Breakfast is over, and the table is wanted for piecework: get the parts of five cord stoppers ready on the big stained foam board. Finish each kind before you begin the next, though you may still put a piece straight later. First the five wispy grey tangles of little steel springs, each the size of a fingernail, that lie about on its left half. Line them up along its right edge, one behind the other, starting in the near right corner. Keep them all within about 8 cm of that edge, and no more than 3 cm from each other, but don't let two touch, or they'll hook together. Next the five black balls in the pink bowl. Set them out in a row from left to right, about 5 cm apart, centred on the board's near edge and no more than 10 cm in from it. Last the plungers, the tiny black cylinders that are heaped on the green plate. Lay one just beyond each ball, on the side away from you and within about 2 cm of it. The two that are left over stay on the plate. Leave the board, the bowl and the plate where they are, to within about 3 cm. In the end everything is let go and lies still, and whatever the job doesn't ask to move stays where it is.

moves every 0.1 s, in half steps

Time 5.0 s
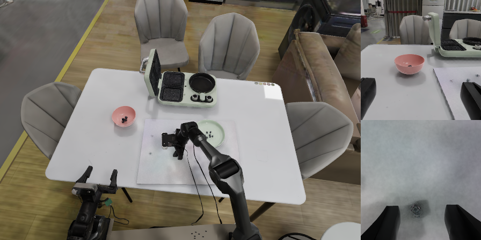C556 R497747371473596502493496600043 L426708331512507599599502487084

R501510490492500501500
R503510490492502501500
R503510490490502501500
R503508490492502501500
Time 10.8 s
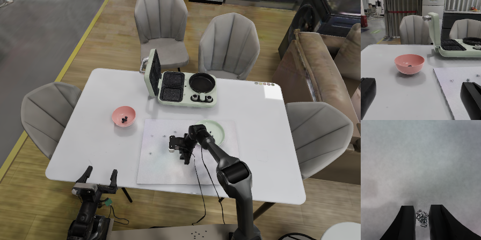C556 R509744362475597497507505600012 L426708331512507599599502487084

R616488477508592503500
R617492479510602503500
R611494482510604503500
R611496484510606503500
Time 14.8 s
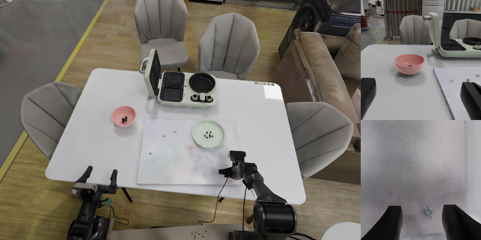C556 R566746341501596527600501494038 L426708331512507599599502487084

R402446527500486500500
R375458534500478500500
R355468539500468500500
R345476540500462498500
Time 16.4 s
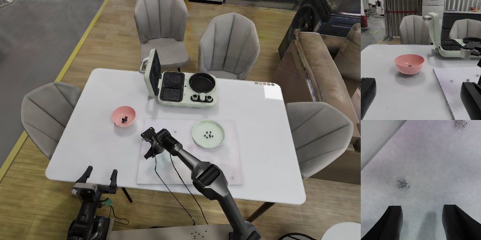C556 R474747369484597519573499568038 L426708331512507599599502487084

R439480510505494506500
R456480506505496506500
R474472502505498506500
R484462501505498508500
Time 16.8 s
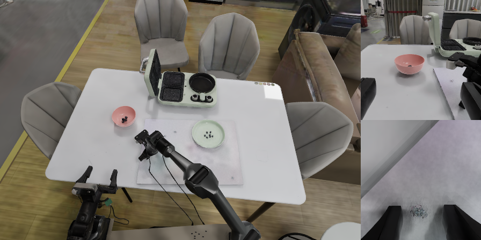C556 R468754370484597517571499570038 L426708331512507599599502487084

R490446499507500507500
R490442499507500507500
R490442501507500507500
R490442501507500507500
R490442501507500507500
R490442501507500507500
R492444503507500507500
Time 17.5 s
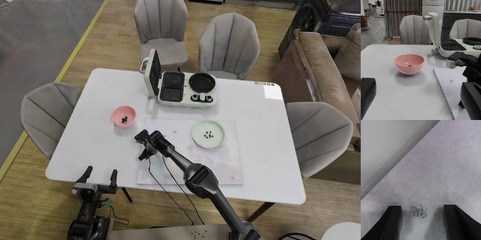C556 R467753370483597518571499570038 L426708331512507599599502487084

R494452501505500508500
R496468498
R498488498
hold
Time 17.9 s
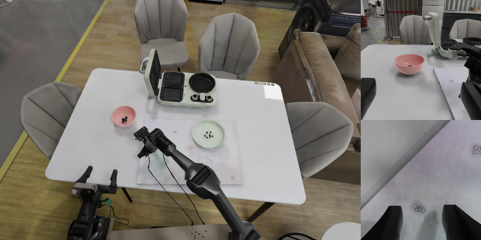C556 R467747371481596520572500570038 L426708331512507599599502487084

R502504498
R502504498
R502504500
hold
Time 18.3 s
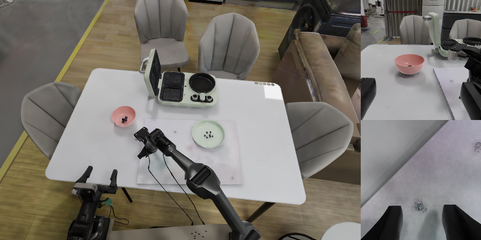C556 R467748370481596519572500570038 L426708331512507599599502487084

hold
hold
R496504500502474500500
R494510499504450500500
R490514497506422501500
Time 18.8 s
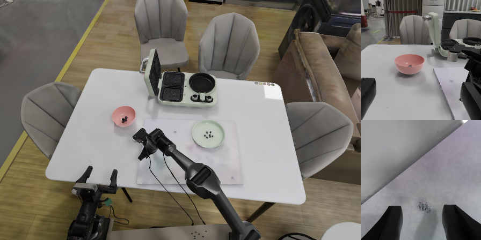C556 R466748369479596517564500577038 L426708331512507599599502487084

R494520501506410501500
R496524504506432501500
R496528504502458502500
R498528500498484502500
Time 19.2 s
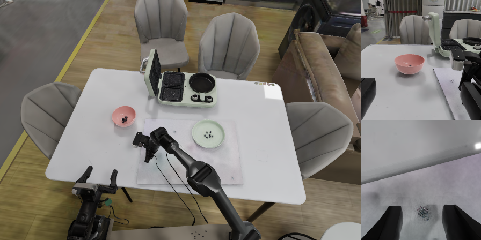C556 R465751369472596510527498596038 L426708331512507599599502487084

R496526500498494502500
R498524502
R498524504
R498520502
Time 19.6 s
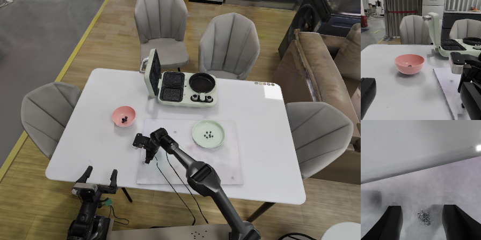C556 R465753369472596509525498597038 L426708331512507599599502487084

R500516502
R500512502498502502495
R500512502498502502495
R498508502498502502494
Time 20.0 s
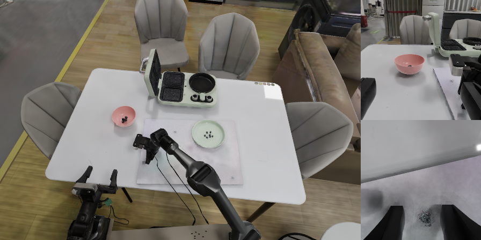C556 R465754369472596509525498597033 L426708331512507599599502487084

R498508502498502502494
R498506502498502502494
R500504502498502502494
R500502502500500500494
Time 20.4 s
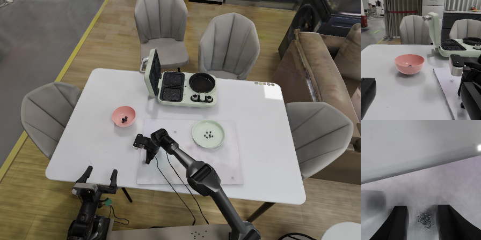C556 R465754369471595509526499597026 L426708331512507599599502487084

R500502500500500500494
R500502500500500500494
R500502498500500500494
R500502498500500500494
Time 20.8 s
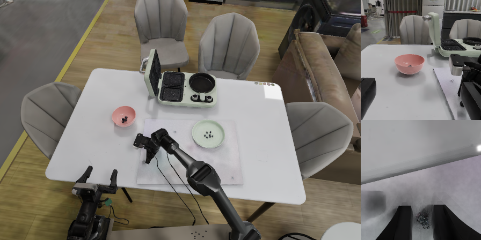C556 R465754370471595509526499596016 L426708331512507599599502487084

R500502498498500498494
R500502496498498498495
R499502494498498498495
R499502494498498498495
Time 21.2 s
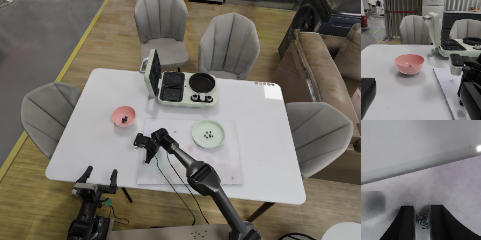C556 R465754370471595509526499596012 L426708331512507599599502487084

R502502496498500498495
R502502496498500498507
hold
hold
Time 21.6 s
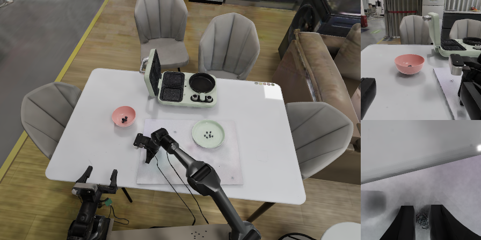C556 R465754370471595509526499596012 L426708331512507599599502487084

hold
hold
R500488500
R502474500
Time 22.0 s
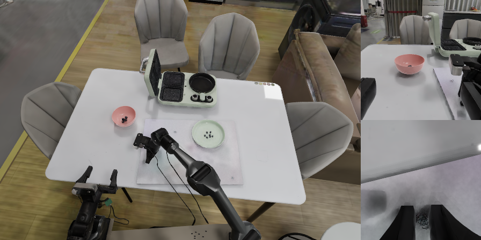C556 R465754370472596508526499597012 L426708331512507599599502487084

R510448497502500502500
R516424499
R542422494504504504500
R566432492504508502500
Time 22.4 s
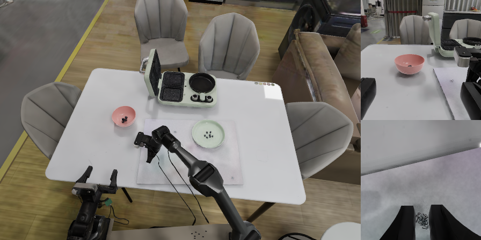C556 R469746367473596506526501597012 L426708331512507599599502487084

R609460488502528502500
R636478490504544504500
R658490488507564505500
R665494487507578505500
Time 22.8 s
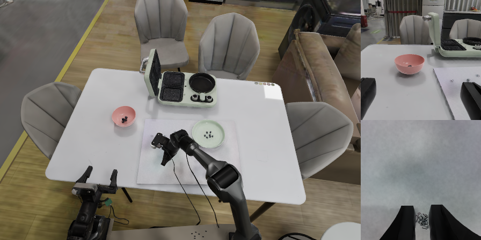C556 R492743361476597511548502588012 L426708331512507599599502487084

R669496487506588503500
R671498486506592501500
R675502484506594501500
R677506482504594500500
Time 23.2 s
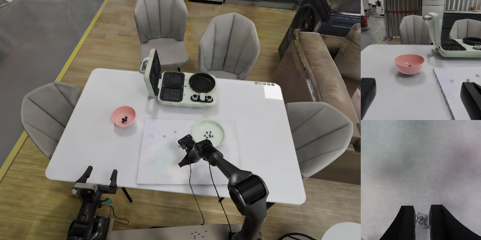C556 R516741357483596520581502558012 L426708331512507599599502487084

R679510482504590500500
R679510480504586498500
R671512480504572498500
R661514479502560496500
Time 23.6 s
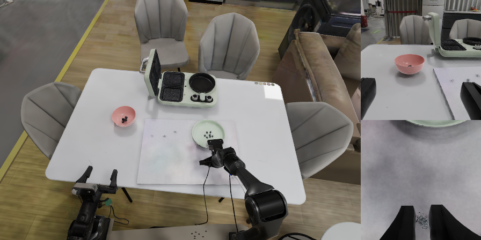C556 R548741351497596526600502507012 L426708331512507599599502487084

R639516483502538496500
R621520485502520496500
R592530492502506496500
R568538496
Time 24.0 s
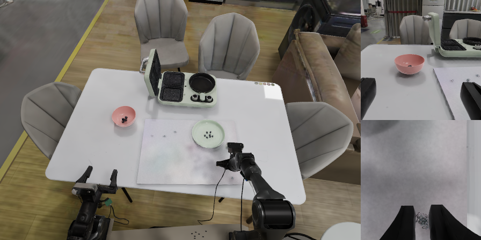C556 R566741348501596527600501493012 L426708331512507599599502487084

R542554500
R526566502
R514570501
R510566499
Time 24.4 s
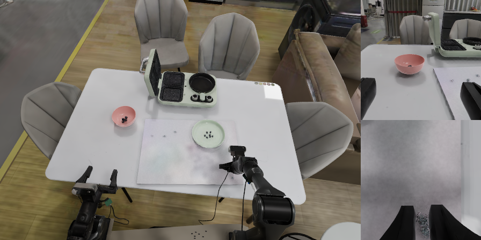C556 R569747347501596528600501494012 L426708331512507599599502487084

R510556499
R510548497
R508538497
R508530499
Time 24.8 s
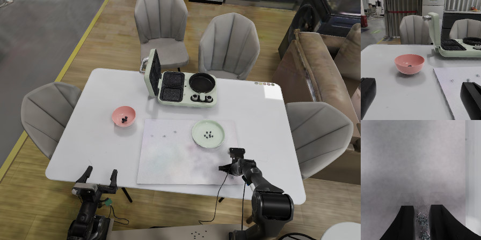C556 R569751347501596529600501494012 L426708331512507599599502487084

R508526499
R508526499
R508526499
R508526499
R506520499
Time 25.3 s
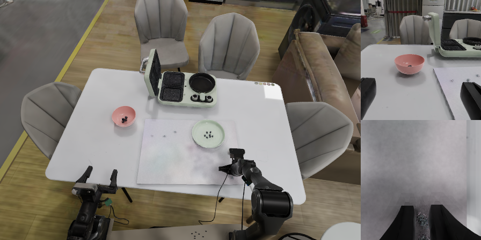C556 R570753347501596528600501494012 L426708331512507599599502487084

R504512500
R502506500
hold
hold
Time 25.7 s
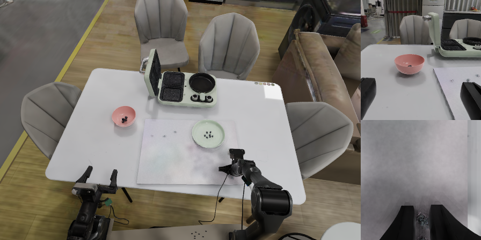C556 R570754347501596528600501494012 L426708331512507599599502487084

R502500500500500498514
R502500500500500498510
R502500500498500500505
R500500498
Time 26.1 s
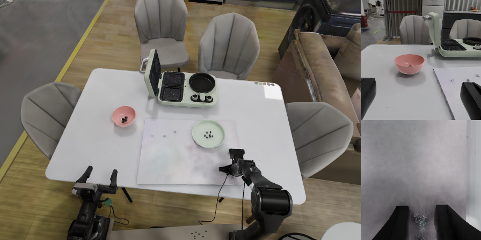C556 R570754347502596528600499495022 L426708331512507599599502487084

hold
hold
hold
hold
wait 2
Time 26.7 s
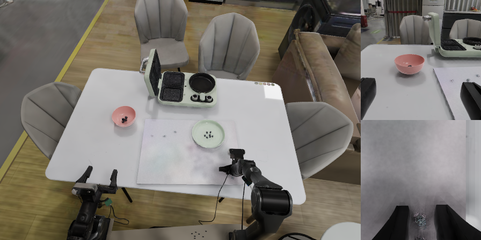C556 R570754347502596527600500494022 L426708331512507599599502487084

hold
R498488500
R498478500
R494444505502500500516
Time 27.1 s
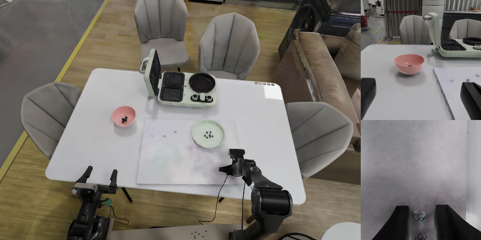C556 R570753346501597525600500494026 L426708331512507599599502487084

R491412511504500500516
R472398525506496499509
R455402534506492499500
R425424555508486499500
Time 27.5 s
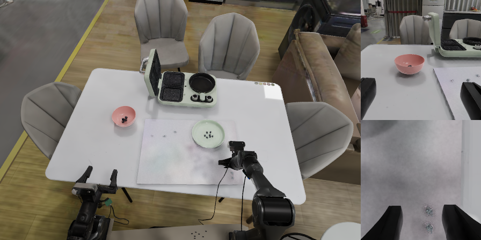C556 R566739350500596526600501496038 L426708331512507599599502487084

R402440573508482499500
R378458593510476501500
R367472603510472501500
R361478607512468501500
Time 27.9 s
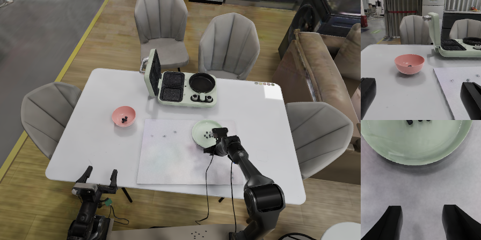C556 R546734366496596529599501510038 L426708331512507599599502487084

R357478607514464501500
R357476609514464501500
R357472609516462501500
R361474605516464503500
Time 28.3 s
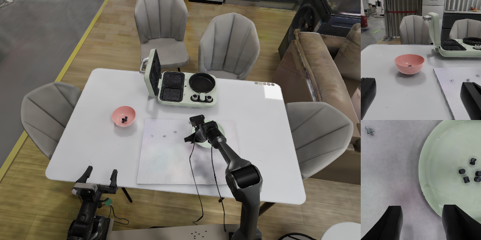C556 R524736384490595531596501530038 L426708331512507599599502487084

R364472599516468503500
R377476587514474505500
R390476576514480505500
R411484558512486505500
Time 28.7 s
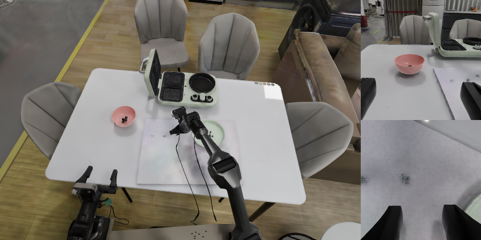C556 R506742398486594531591500542038 L426708331512507599599502487084

R428488547512490505500
R449492531513494507500
R464490523513496507500
R473476516515498507500
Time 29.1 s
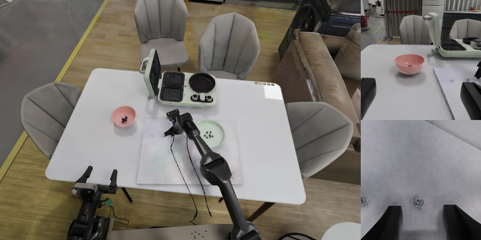C556 R500752401486595528589500545038 L426708331512507599599502487084

R478458520517498509500
R478440518519498508500
R477440516519498508500
R479440514517498509500
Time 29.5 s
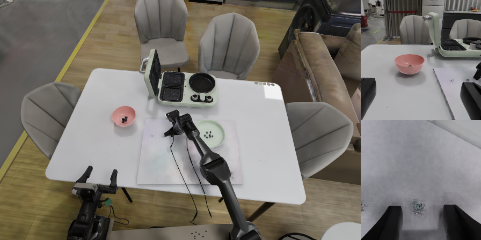C556 R500754402486595529589500545038 L426708331512507599599502487084

R479440514517500509500
R479440514517500509500
R479440514517498509500
R483442514515498507500
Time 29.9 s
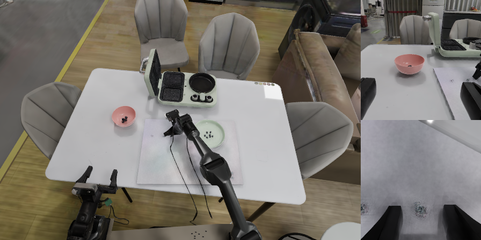C556 R499753403484593532589500545038 L426708331512507599599502487084

R489448511511500505500
R495462507506500503500
R498478504
R502492500
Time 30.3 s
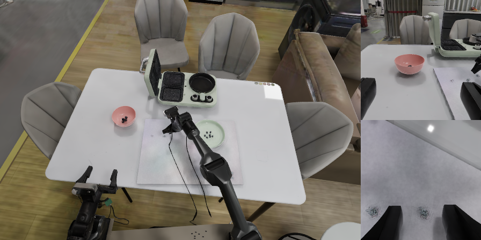C556 R497747404482592536589500546038 L426708331512507599599502487084

hold
R502502498
hold
hold
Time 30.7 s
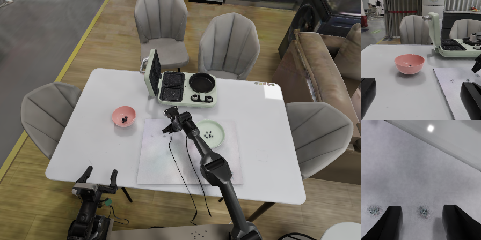C556 R497746404482592536589500546038 L426708331512507599599502487084

R502506498
R500508498
R500508500
R500504500
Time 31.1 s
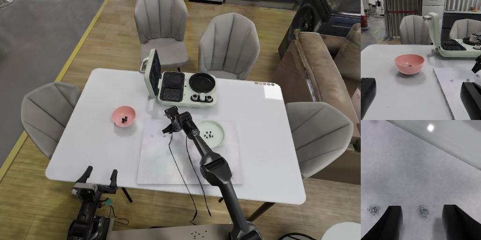C556 R497747404482592535589500546038 L426708331512507599599502487084

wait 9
R500514502498486498500
R502526500496474496500
R504532500498474496500
R508532499496482498500
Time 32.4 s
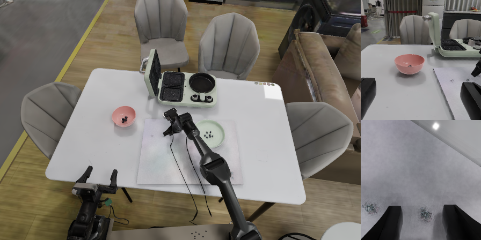C556 R497751403480593532583499555038 L426708331512507599599502487084

R508526501498492500500
R504522504
R502512504
R502504504
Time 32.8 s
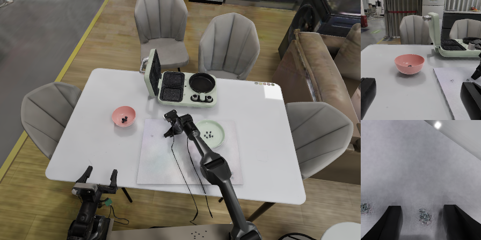C556 R497754403480593531583499556038 L426708331512507599599502487084

R502504502500500500495
R504504502500500500495
R504504502500500500494
R502504502500500500494
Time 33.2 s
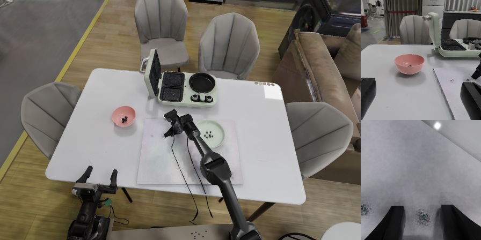C556 R497754404479593531583499556031 L426708331512507599599502487084

R502504500500500500494
R500504498498498500494
R500504498498498500494
R498502496498498500494
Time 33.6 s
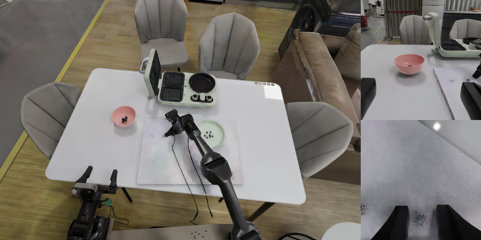C556 R498754404480593532583499556023 L426708331512507599599502487084

R498502496498500500494
R496502496498500500494
R498502496498500500494
R498502496498500500494
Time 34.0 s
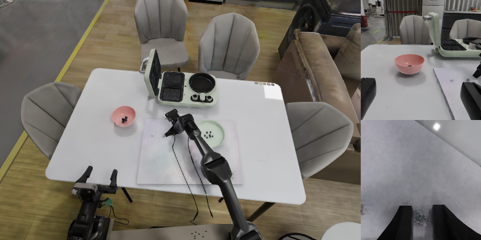C556 R498754405479592532583499556015 L426708331512507599599502487084

R498502496498500500494
R498502496498500500495
R498502496498500500495
R498502496498500500495
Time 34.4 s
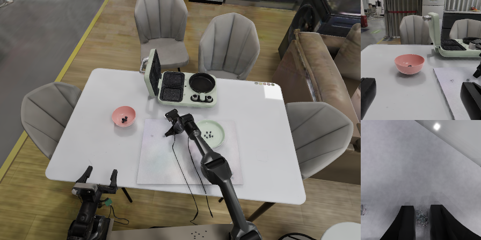C556 R498754404479592532583499556012 L426708331512507599599502487084

R500502496498500500495
R500502496500500500507
R500502496
R500502496
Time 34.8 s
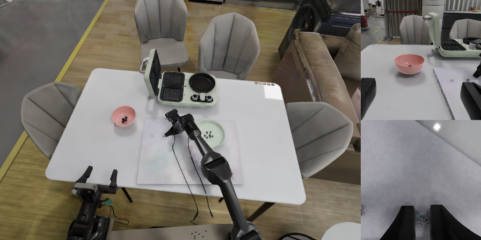C556 R498754404479592532583499556012 L426708331512507599599502487084

hold
hold
hold
hold
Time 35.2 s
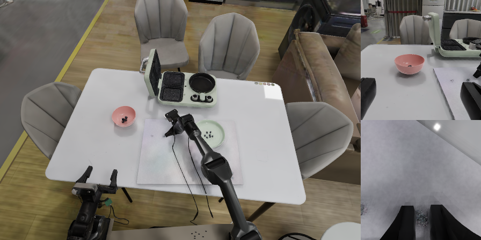C556 R498754404479592532583499556012 L426708331512507599599502487084

hold
R500490498
R500478498
R504446496
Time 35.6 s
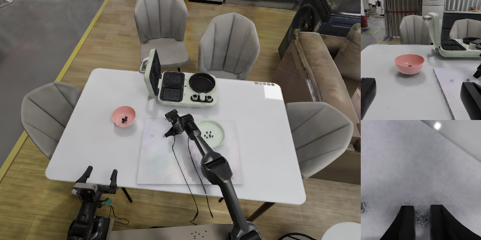C556 R498754403480593530582500557012 L426708331512507599599502487084

R506414495
R522402496504504502500
R537400493506508503500
R570426478506516501500
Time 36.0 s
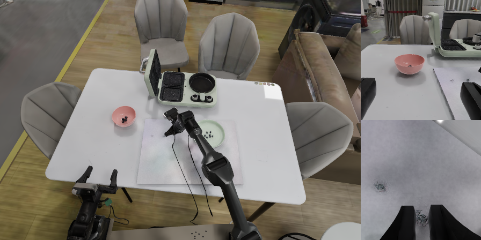C556 R498745399481594527582501557012 L426708331512507599599502487084

R597446467506522503500
R626464454508534503500
R644474447508540503500
R649478440508548501500
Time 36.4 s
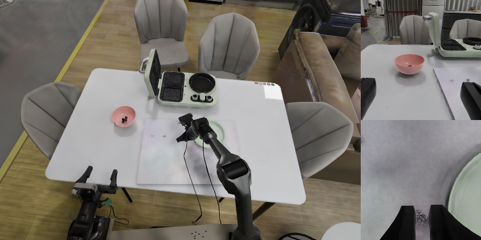C556 R518741384485595526591502542012 L426708331512507599599502487084

R653482438508550499500
R655486436506552497500
R657492434504550498500
R653494436504546498500
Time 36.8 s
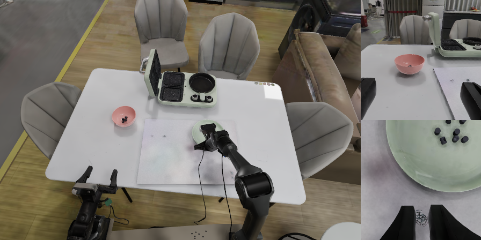C556 R541739369493596528599502516012 L426708331512507599599502487084

R647498438504542496500
R632502446504534496500
R618506453501526494500
R597514467501516494500
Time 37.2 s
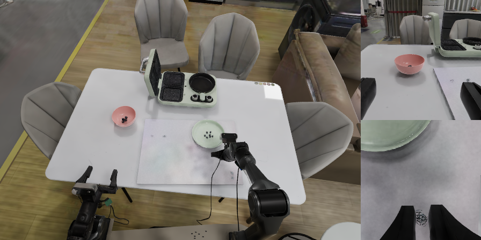C556 R559738358499596528600502498012 L426708331512507599599502487084

R580524475502510496500
R559540489
R544552498
R529564507
